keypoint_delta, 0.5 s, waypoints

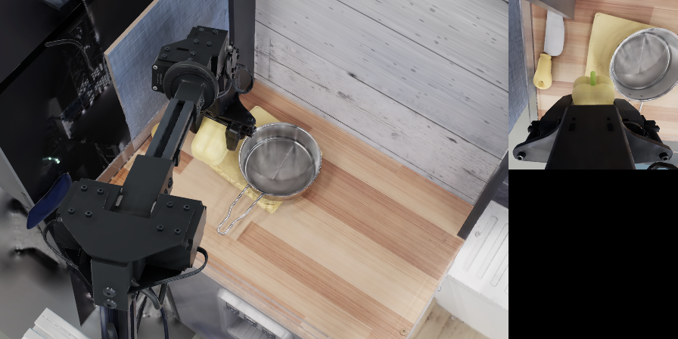R -44 781 449, -1 100 0, 88 0 -47, 39. Camera 866, 0 89 45, 100 0 0

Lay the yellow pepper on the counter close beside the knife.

R475526515510499502491499500
